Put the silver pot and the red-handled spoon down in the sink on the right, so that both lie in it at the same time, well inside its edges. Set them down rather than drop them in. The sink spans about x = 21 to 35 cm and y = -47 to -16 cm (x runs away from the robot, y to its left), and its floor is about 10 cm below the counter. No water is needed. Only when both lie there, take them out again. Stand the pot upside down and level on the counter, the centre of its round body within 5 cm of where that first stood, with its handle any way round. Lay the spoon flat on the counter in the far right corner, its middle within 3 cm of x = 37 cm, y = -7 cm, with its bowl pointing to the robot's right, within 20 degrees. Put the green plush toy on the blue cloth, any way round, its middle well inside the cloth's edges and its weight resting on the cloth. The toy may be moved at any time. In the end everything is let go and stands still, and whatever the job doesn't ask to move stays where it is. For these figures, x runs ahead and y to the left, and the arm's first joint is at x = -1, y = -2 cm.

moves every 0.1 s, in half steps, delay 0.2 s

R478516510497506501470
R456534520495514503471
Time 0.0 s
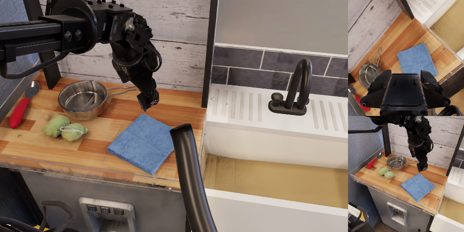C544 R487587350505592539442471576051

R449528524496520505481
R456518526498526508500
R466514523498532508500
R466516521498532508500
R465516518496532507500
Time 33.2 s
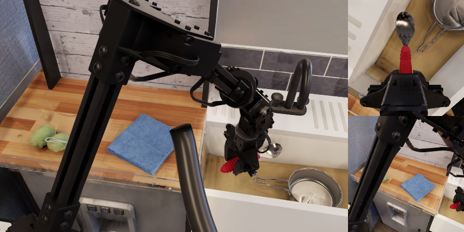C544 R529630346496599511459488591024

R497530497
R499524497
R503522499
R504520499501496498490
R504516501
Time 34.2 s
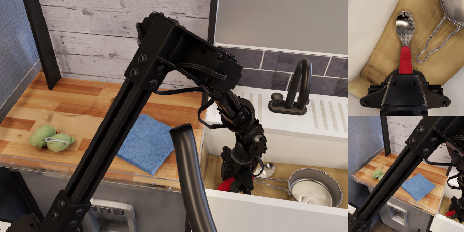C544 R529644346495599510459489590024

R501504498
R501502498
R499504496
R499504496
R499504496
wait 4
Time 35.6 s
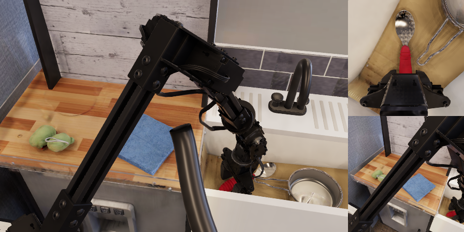C544 R530645346495599511458488590033

hold
R497464495498502499500
R495432490496504499500
R501436498498512487500
R512450508502520473500
R510474507500522473500
R506484506498522474500
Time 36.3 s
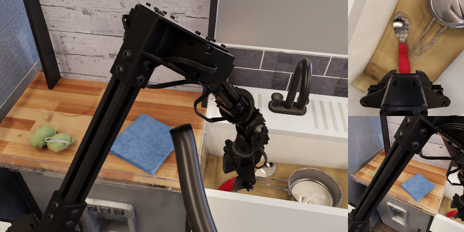C544 R530638345501600509464492593033

R509488505500524473500
R510490503500524473500
R508492502498524474500
R508492502497524476500
R504498499495522475500
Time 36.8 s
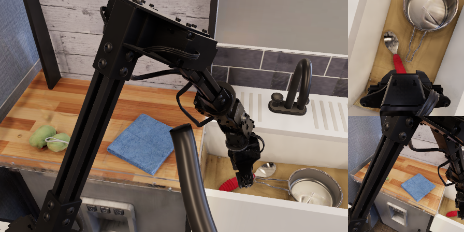C544 R535635344529596502490501599033

R504502493493524477500
R506500495494520479500
R506498500498518480500
R509498505498516480500
R509496505497514482500
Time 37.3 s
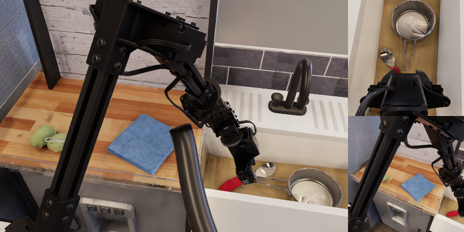C544 R538634345547588495509501600033

R508494507499514483500
R508492509502508488500
R502496507
hold
R503498503
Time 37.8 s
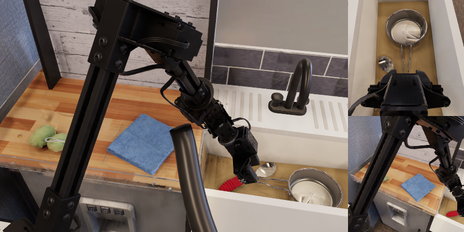C544 R539633345555583489520500598033

hold
hold
hold
hold
hold
